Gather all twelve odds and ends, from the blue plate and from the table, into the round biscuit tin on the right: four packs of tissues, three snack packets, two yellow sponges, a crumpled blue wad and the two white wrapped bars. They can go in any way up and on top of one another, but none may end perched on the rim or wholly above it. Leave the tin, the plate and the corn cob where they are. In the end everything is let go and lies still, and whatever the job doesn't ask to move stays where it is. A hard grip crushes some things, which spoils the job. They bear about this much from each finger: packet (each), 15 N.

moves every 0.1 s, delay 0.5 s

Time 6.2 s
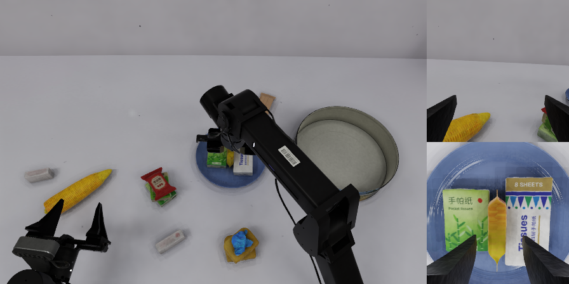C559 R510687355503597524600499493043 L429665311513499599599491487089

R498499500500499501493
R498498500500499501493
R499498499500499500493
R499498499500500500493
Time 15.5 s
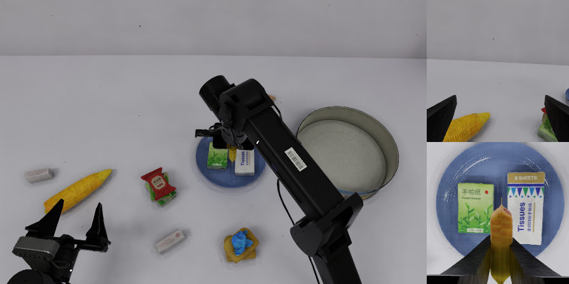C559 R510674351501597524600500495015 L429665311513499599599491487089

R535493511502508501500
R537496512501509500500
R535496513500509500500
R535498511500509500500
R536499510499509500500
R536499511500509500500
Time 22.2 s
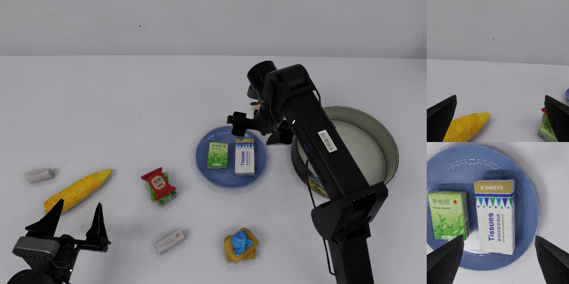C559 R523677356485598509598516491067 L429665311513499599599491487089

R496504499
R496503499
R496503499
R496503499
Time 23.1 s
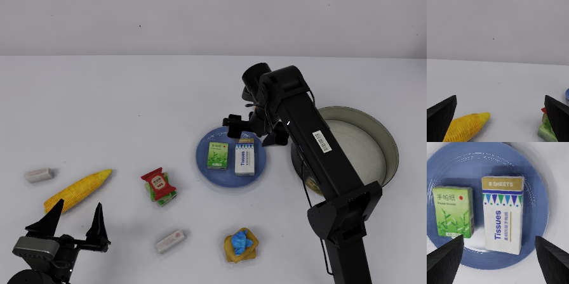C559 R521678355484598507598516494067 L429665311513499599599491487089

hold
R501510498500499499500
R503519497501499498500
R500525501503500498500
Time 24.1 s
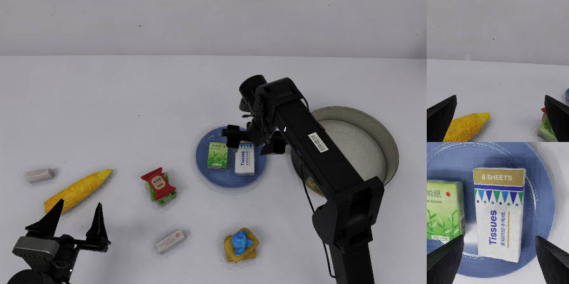C559 R521689353486599505599514496067 L429665311513499599599491487089

R501503502501501500495
R501501501501501500490
R501500501501501500490
R501498502501501500490
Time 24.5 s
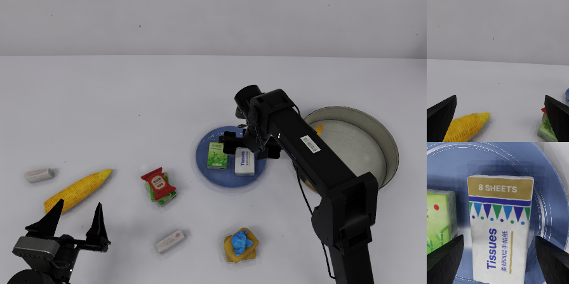C559 R520695355486599507599514496067 L429665311513499599599491487089

R501497502501501500490
R501497502501501500490
R501498501501501500490
R501498501501501500491
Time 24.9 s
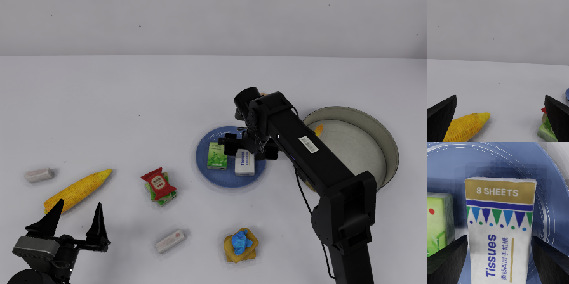C559 R520697354486599507599514496055 L429665311513499599599491487089

R500499501500500500495
R500501500499500499495
R502494499499500499495
R503488497499500499505
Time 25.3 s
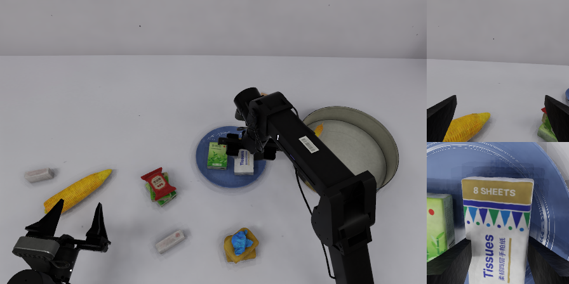C559 R520696355486599507599514496049 L429665311513499599599491487089

R504477497
R504469496
R505467496
R505470494
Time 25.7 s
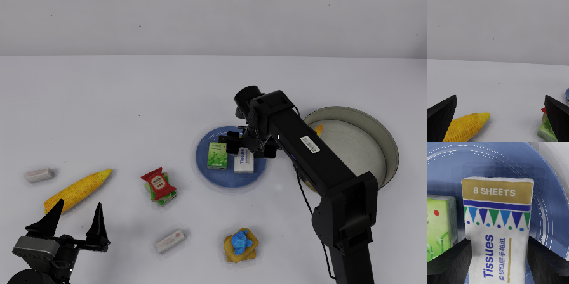C559 R520695355487599508599514495049 L429665311513499599599491487089

R504481495
R503493496
R501500497
hold
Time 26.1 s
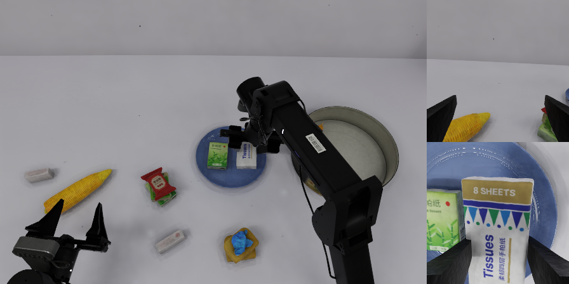C559 R521684355486599509599514495049 L429665311513499599599491487089

hold
hold
hold
R505493499500501500500
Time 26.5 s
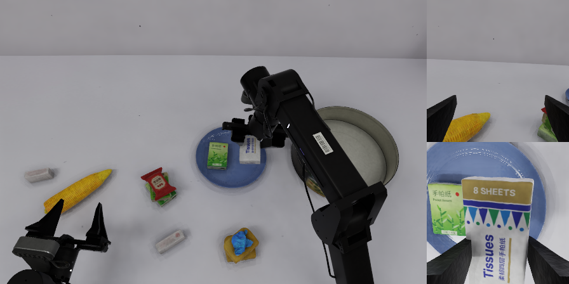C559 R522679354487599508599514495049 L429665311513499599599491487089

R510484499500504500500
R522480498500508500500
R530482497499510500500
R536488496499511500500
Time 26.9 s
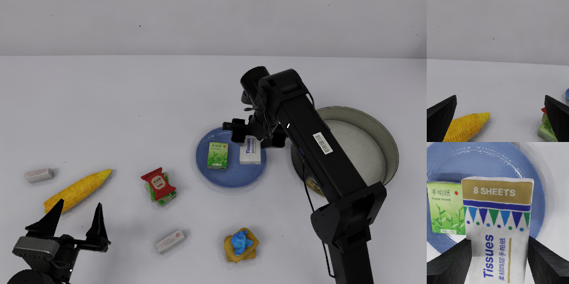C559 R522679353487599508599513495049 L429665311513499599599491487089

R537492496500511500500
R536496497501511500500
R536497499502511500500
R536498499502511500500
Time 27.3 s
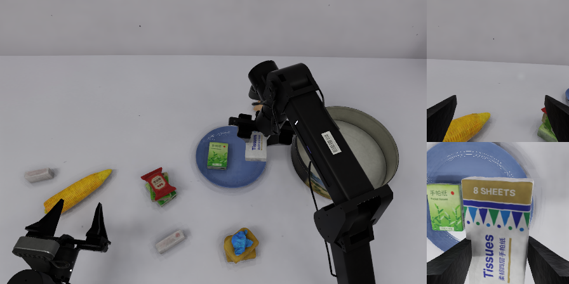C559 R529673353487599509598514488049 L429665311513499599599491487089

R536498499501511500500
R536498498501511500500
R537498497501511500500
R536500497501511500500
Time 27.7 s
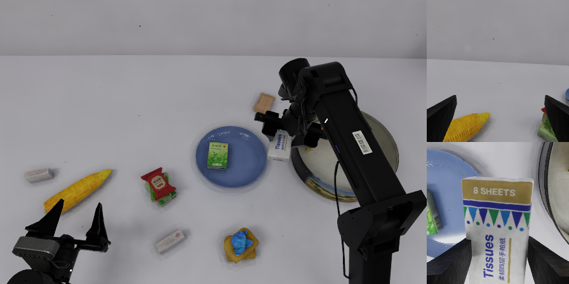C559 R543671352489599509596513474049 L429665311513499599599491487089

R536503498501511500500
R532512498501511500500
R528519499502511500500
R517526500502511500500
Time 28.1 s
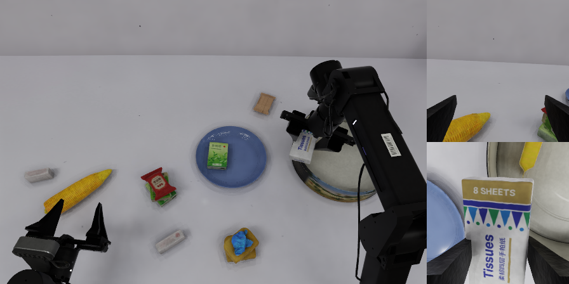C559 R558671351491599511591513461049 L429665311513499599599491487089

R509528502502511500500
R503518503502507500500
R502515504503505500500
R501515503502505500500
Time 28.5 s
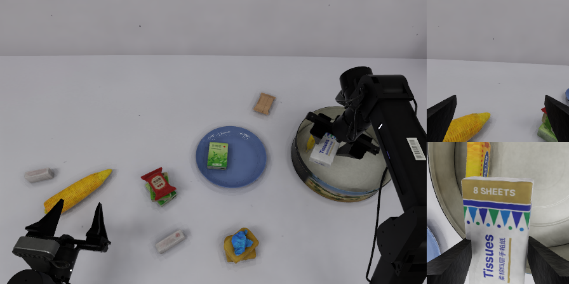C559 R571676349493599511585512448049 L429665311513499599599491487089

R501516502501504500500
R501512502501503500500
R501511501
R501510501
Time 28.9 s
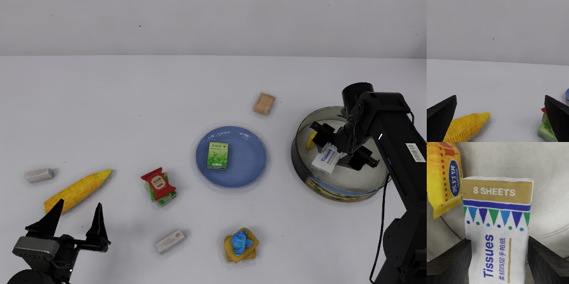C559 R573685349494599513580513441049 L429665311513499599599491487089

R501508501
R501508501
R501507501
R501506501
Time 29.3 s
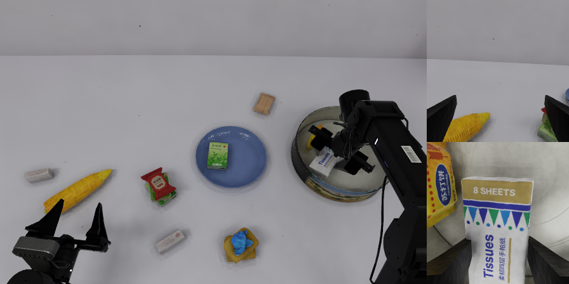C559 R573691350494599513578513438049 L429665311513499599599491487089

R500506500
R501503500501501500516
R501501500501501500516
R501499501501501500510
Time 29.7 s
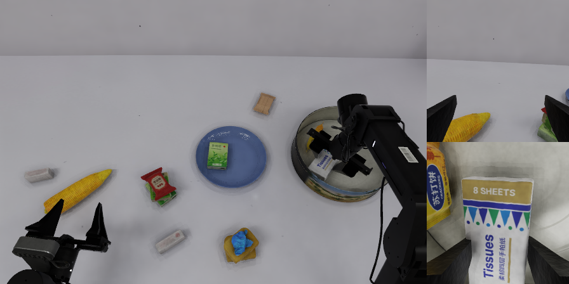C559 R573694350494599513578513438049 L429665311513499599599491487089

hold
hold
hold
hold
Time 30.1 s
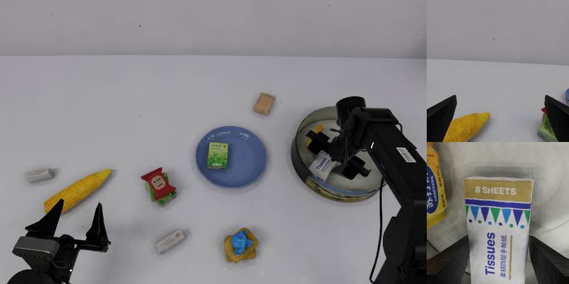C559 R573695350494599514578513438063 L429665311513499599599491487089

hold
hold
hold
hold
R500490500
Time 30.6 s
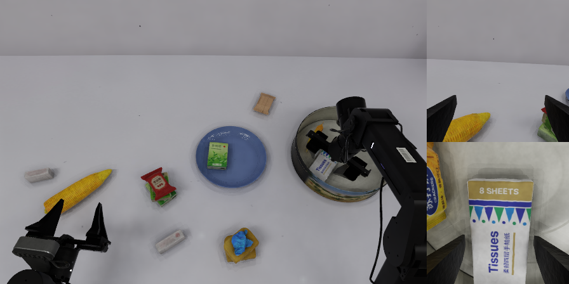C559 R573695350494599514577514438064 L429665311513499599599491487089

R500480500
R494470500500498500500
R488467499500496499500
R477473498500493499512
R470479499500491499512
R465487500500490500507
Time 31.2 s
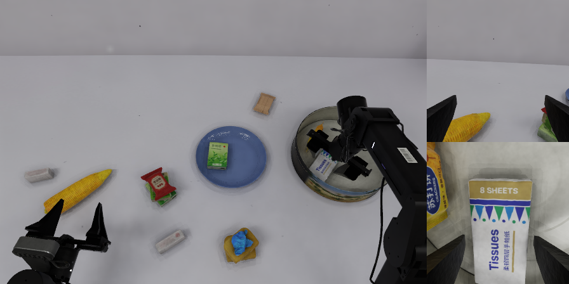C559 R573692350494599515577514438064 L429665311513499599599491487089

R464492501500491500500
R463498500500491499500
R462500501501491499500
R463500502501491499500
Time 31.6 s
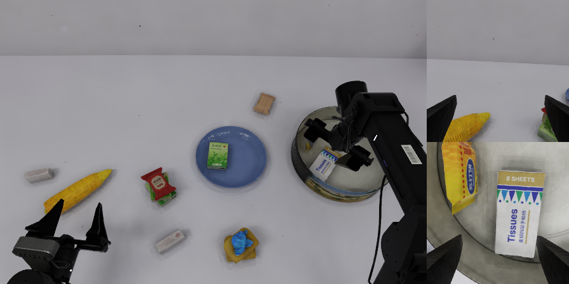C559 R566681351494598516582514444075 L429665311513499599599491487089

R463501503501491499500
R463501502501491499500
R463502501501491499500
R464501502501492500500
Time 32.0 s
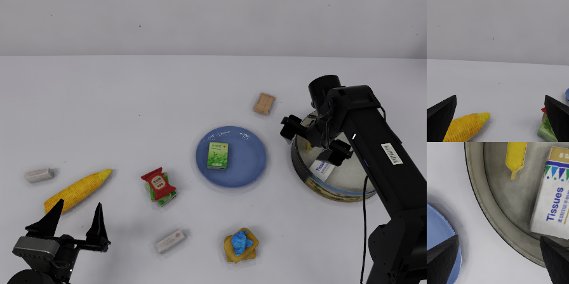C559 R551678351492598517588515455076 L429665311513499599599491487089

R463501502501492499500
R463501502500491499500
R463502501500491499500
R465503501500491499500
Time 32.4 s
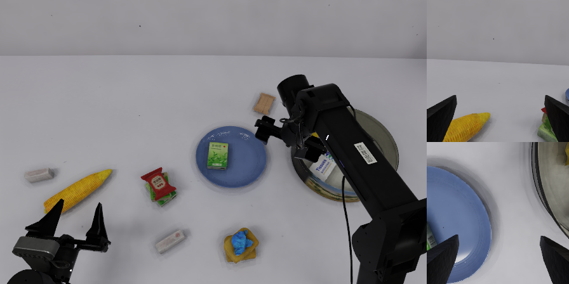C559 R537678351490598518593515466076 L429665311513499599599491487089

R468502500501492499500
R477502500500494499500
R482502500500495499500
R484503500500495499500
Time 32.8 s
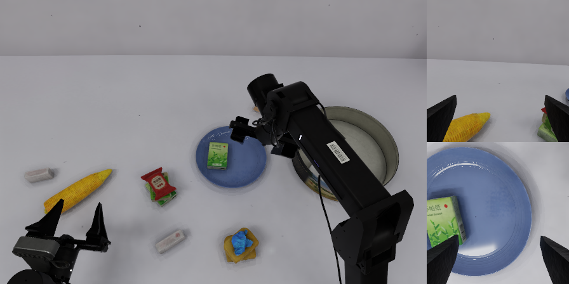C559 R522678353489598519596516477076 L429665311513499599599491487089

R484503500500495499500
R487503500500496499500
R490503499500497499500
R494503499
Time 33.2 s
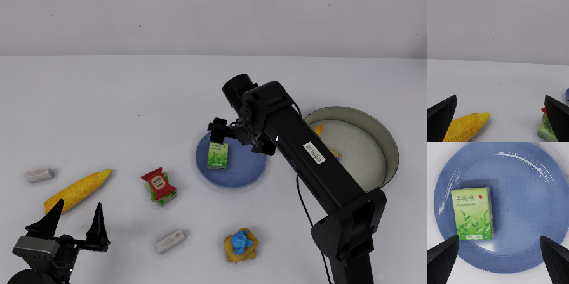C559 R512678353487597519597516484076 L429665311513499599599491487089

R494503500499498499500
R493503500499498499500
R492504499499497499500
R491503498499497499500
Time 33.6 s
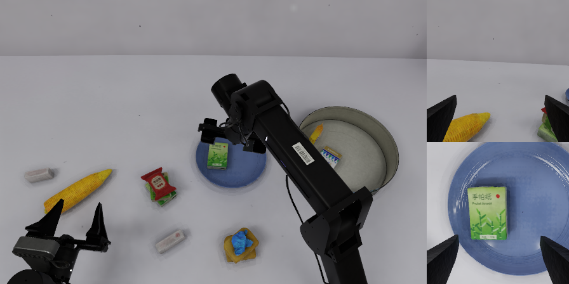C559 R507678353486597519598516489076 L429665311513499599599491487089

R494503499
R498504498
R499504499
R499503499
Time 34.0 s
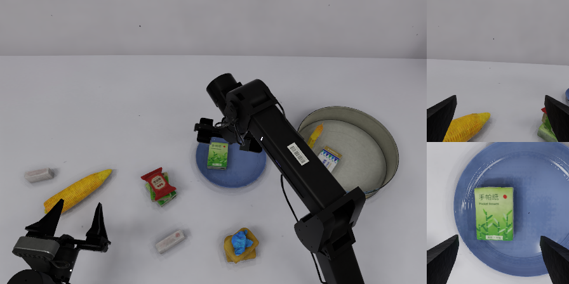C559 R505678353486597519598516490076 L429665311513499599599491487089

R499503499
R499503499
R499503500
R499502500
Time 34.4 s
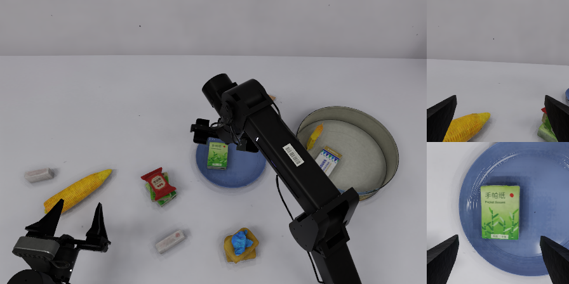C559 R504678353486597519598516492076 L429665311513499599599491487089

hold
hold
hold
hold
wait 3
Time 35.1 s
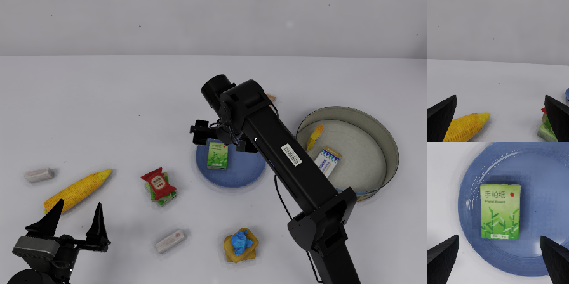C559 R503679353487597518599515492076 L429665311513499599599491487089

hold
R499510502
R498519503499500499500
R496526506
R495528507
R496527507
R496522507501500500500
